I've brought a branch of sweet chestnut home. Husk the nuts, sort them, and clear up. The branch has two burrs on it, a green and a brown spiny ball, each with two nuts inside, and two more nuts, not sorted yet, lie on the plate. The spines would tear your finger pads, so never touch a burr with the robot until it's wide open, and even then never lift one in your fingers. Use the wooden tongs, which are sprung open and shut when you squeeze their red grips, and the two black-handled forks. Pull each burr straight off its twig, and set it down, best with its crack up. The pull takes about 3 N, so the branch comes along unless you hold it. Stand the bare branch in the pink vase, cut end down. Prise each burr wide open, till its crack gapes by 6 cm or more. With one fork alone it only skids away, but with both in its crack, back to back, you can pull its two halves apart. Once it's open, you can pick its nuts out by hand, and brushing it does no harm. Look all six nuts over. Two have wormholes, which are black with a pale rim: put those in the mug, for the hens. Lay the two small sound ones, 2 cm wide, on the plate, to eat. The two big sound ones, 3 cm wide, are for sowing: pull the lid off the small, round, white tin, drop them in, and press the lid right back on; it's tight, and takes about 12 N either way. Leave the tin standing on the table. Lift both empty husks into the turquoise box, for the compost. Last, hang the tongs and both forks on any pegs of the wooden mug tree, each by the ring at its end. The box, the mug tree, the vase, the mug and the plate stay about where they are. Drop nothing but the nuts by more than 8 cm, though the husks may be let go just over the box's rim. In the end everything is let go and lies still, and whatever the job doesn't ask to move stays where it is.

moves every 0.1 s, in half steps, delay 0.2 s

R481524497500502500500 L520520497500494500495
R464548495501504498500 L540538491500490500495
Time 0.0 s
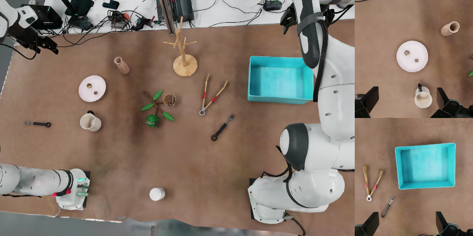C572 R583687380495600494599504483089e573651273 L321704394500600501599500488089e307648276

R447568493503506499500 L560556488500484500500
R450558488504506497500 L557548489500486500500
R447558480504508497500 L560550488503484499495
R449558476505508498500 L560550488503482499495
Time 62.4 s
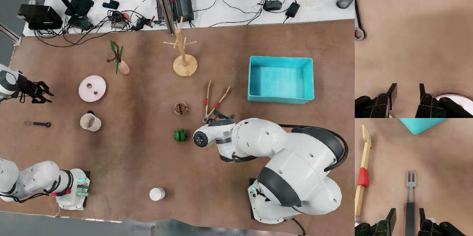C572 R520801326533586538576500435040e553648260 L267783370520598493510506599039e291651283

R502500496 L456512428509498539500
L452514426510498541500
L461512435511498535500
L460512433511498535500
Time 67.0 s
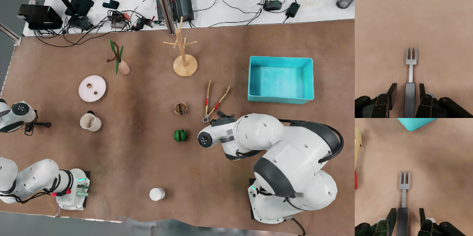C572 R524807327533586538576500435040e552650266 L224807340448585504512502599039e281654285

R489514512 L519530498505498489500
R490514511 L524526497505498489500
R490514511 L526520498505498489500
R490514511 L529516497506496488500
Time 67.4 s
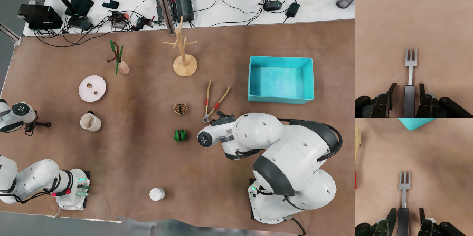C572 R524807327533586538576500435040e552650266 L223809340447585504512502599039e280655286

R490514511 L529514497508496488500
R490514511 L530512495508496488500
R491514509 L530514495505496489500
R495512506 L530514495505496489500
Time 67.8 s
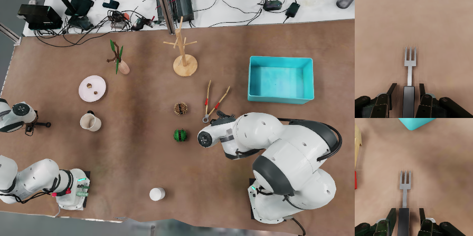C572 R524807327533586538576500435040e552650267 L222810341448585504512502599039e280656287

R495508504 L530514495505496489500
R499504502 L530514495505496489500
L530514495505496489500
L530514495505496489500
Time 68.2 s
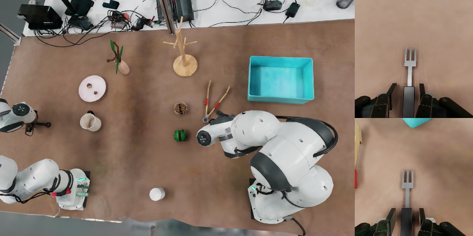C572 R523809328533587537576500435040e551651269 L222810341448585505512502599039e280656287

L526512493505498491500
L522508493504498493500
L522508493501500494500
L522508493501500494500
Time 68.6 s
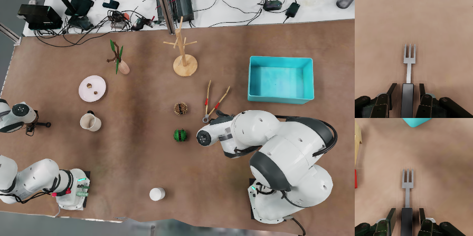C572 R523809328533587538576500435040e550652269 L223810341449586505511500599039e279656287

L522508493501500494500
L522508493501500494500
L522508493501500494500
L522508493501500494500
L522508493501500494500
L522508493
L520508492
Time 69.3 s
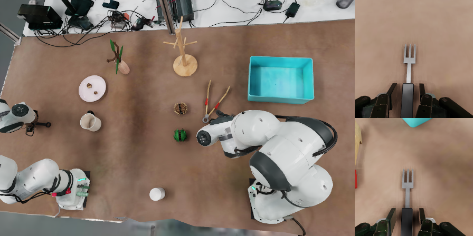C572 R523809328533587538576500435040e550652269 L223810341450586506510499599039e279656287

L520508492
L520508492
R500498500500500500460 L520508492500500496462
R500498500500500500460 L520508492500500496462
R500498500500500500464 L520508492500500496466
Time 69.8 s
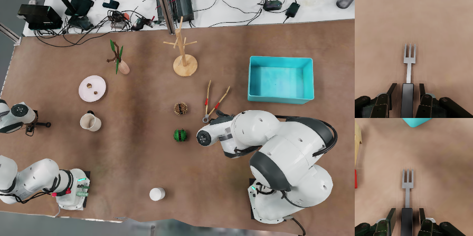C572 R523809328533587538576500435038e550652269 L223810341450586506510499599037e279656287

R500498500500500500474 L520504492499500497476
R500498500500500500482 L519498489499500497483
R500498500500500500482 L517498489499500497483
R500498500500500500482 L517498489499500497483
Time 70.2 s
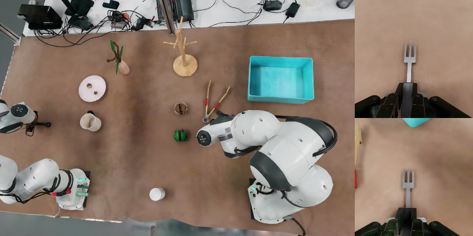C572 R523809328533587538576500435018e550652269 L224810341451587506510498599018e279656286

L517498489
L517498489
L517498489
L514498489
R500472500 L511474492
R500446500 L505448496
R493428505496502503490 L510428503498500499490
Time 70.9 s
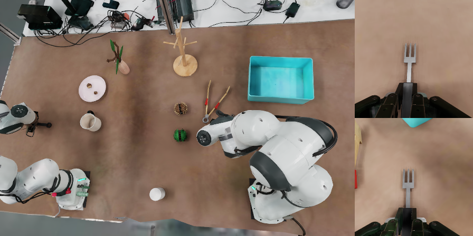C572 R523809328533587538576500434018e551651269 L226810340452587506510498599018e280655285

R487416507493502505490 L514412512501500498490
R478424511487504511490 L537414519504500497490
R470438518485506517490 L559424521503500495490
R471456517483506516490 L560440519503500495490
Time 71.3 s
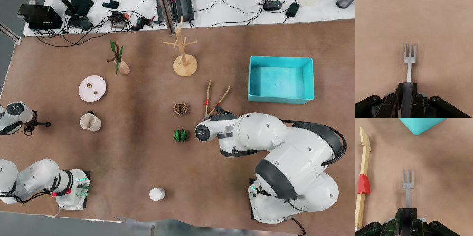C572 R520801331531588535574501432018e553649263 L229804340455589505509499600018e284652280

R467470526481506519490 L569452519501500494490
R461480532478508520490 L570460520499498493490
R456484538476508524490 L577462521498498490490
R464490531482506518490 L554468517
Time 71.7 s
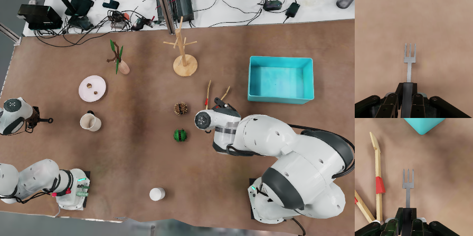C572 R514793335523594526570503428018e556647259 L242797344462592508508495600018e291648272

R460496534481506519490 L555466515498500495490
R454500533478506520490 L561466518498498495490
R447500538475508523490 L572464521499498493490
R457502532479504519490 L556468518498498495490
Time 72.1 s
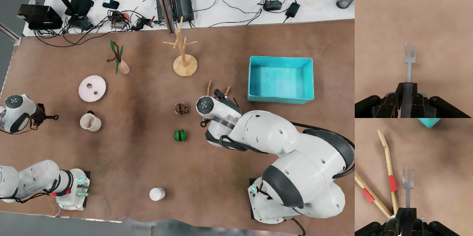C572 R510789340515597519566505425018e557647260 L252795346467594509507494600018e295646269

R455502531477506518490 L561468518499500493490
R452502527475506519490 L567468519498500490490
R445498528473508522490 L577468521499498488490
R456500520476504517490 L562470519497500492490
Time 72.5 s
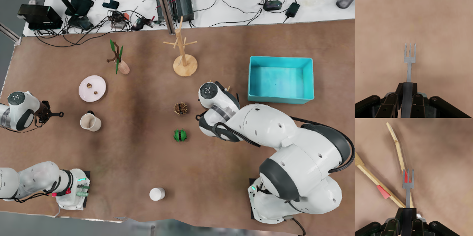C572 R504787346504599512562507422018e556648263 L263792349473596509506492600018e298645267

R457498518475504519490 L566472520497500492490
R454498515474506520490 L571472523499500488490
R449494516472508524490 L581472526498500486490
R458496512477504519490 L565476522498502490490
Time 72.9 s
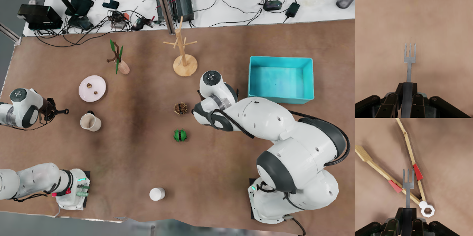C572 R498785351494600504557507418018e555650268 L274790352479597510504491600018e301645264

R456496511477504522490 L570476522499502488490
R453494508476506526490 L574474527498502486490
R451492508474506529490 L586474530499502484490
R459494506476504524490 L569476527497502487490
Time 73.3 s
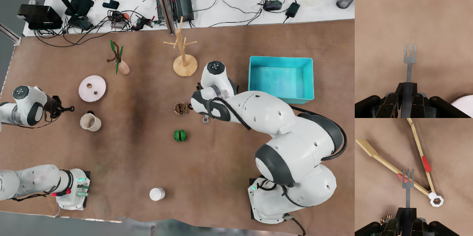C572 R494783355484599498553507415018e555652272 L285789355486598511503490599018e303645263

R460492504478504525490 L574476531497502487490
R454490501476504528490 L579476534498502486490
R451486499475506532490 L591476538498502481490
R458490499479504528490 L575480534498504486490
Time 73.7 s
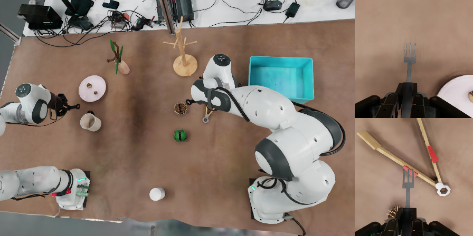C572 R489780358471595491547506412018e556653275 L297787357494599512501488599018e304645263

R461488498479504528490 L577482533497504483490
R460486495480504530490 L584484534498504481490
R456482493478506534490 L597484539498504479490
R463484492481504528490 L581488535497504483490
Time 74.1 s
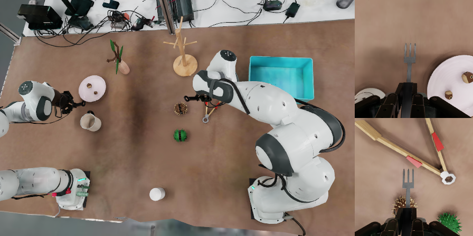C572 R486779359461591487543506410018e557654278 L307786360501599513500487599018e305645263

R466484492482504531490 L586488535497504483490
R463480488483506534490 L591490533497504480490
R462478487481506537490 L603488535498504479490
R469482486484504530490 L586490530497506483490
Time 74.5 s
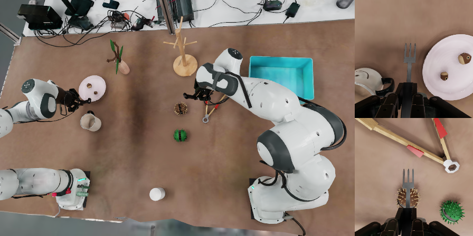C572 R483776359448584484537505407018e558655279 L319784362510599514499486599018e307645264

R472480485484504530490 L591488529498506481490
R469478482484506535490 L595486529498504479490
R468474479483508538490 L607484528498504477490
R474482480486506531490 L588486525498506481490
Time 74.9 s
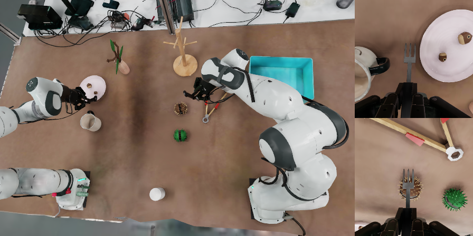C572 R481774359439577482533505406018e560655280 L329784364517597514498486599018e308645266

R478482477486506531490 L594486523498506481490
R474478476485506533490 L598484523498506479490
R473474475485508537490 L612482524498506477490
R478480477486506531490 L593484521497506480490
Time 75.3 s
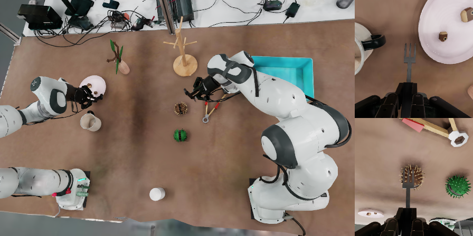C572 R478771358427566482527504404018e562656282 L342782365526595515497485599018e309645267

R478482477487506529490 L596482518498506479490
R473482477487506529490 L602480516498506477490
R469478477488506532490 L614478514499506475490
R472482479491504527490 L598482514499506479490
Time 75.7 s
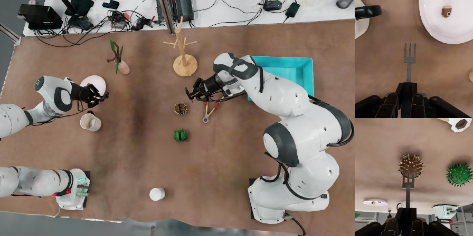C572 R477769357419556482523503403018e563656282 L353780366535593515496486599018e311646269

R472486481492504525490 L602480512499506479490
R469488482491504522490 L605478514500506478490
R464490482491504522490 L615476512499506475490
R471490483493504519490 L599480513499506479490
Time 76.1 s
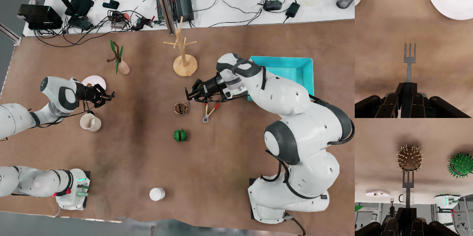C572 R475768356414549483520502402018e564657284 L363779365541590515495486599018e312646269

R468494484494502517490 L602480512500506478490
R465498484494502515490 L607478510501504476490
R461500484495500513490 L619474509500504473490
R464500486496500512490 L600478511500506478490
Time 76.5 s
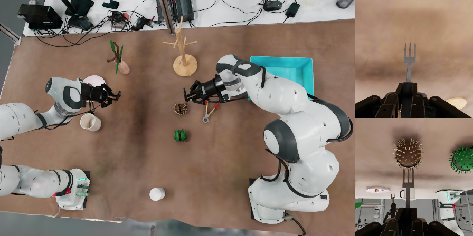C572 R471768355412544484518501402018e564657285 L375777364549586515494487599018e314647271

R471498490497500510490 L605476511500506478490
R478496495497502510490 L608476513501504476490
R481494497498502508490 L621472510501504471490
R483494498498502508490 L604476508501504476490
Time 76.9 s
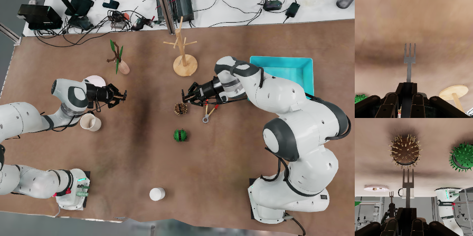C572 R469769353411542483519501402018e564658286 L387775363557581515492487599018e316647272

R483494498496502507490 L606476507499504475490
R483494498496502507490 L610474509500502473490
R483494498496502507490 L622470508499502470490
R483494498496502507490 L605474509499504475490
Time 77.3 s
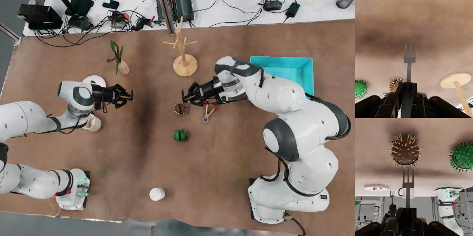C572 R469769353411542483519501402018e564658286 L398773362564575515490488599018e318648275

R483494498496502507490 L609472507500504473490
R486496497497502505490 L612470506499502470490
R491496500 L622466504499500468490
R497498501 L605470506500502473490
